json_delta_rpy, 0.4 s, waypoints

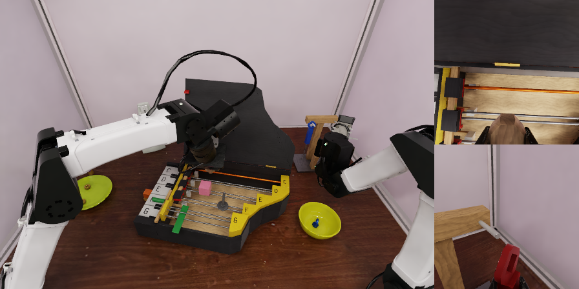R 443 -417 165, 83 -56 -5, -56 -83 4, 18. L 327 9 171, 49 -11 -87, -21 -98 1, 30. Camera -163 -8 630, 78 -1 -62, -2 -100 -1

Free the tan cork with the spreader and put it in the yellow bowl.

{"right": {"position": {"x": 12.8, "y": -2.0, "z": 10.4}, "rotation": {"roll": 0.0, "pitch": -2.4, "yaw": 0.0}, "grip": 0.00}, "left": {"position": {"x": 0.0, "y": 0.1, "z": 3.0}, "rotation": {"roll": -0.4, "pitch": -0.2, "yaw": 0.0}, "grip": 0.00}}
